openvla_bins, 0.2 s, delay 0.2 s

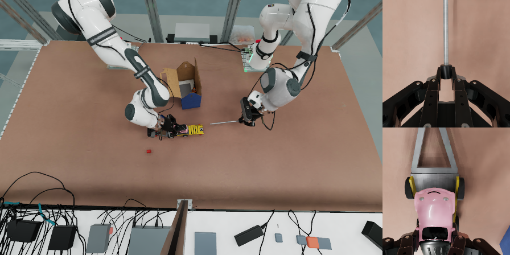R -81 9 920, 50 23 83, -10 -94 31, 46. L 303 -43 889, -27 32 91, -10 -95 31, 20. Camera 932, 1 -32 -95

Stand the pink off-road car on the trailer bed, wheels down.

128 128 129 128 128 127 16 128 128 128 128 128 128 0
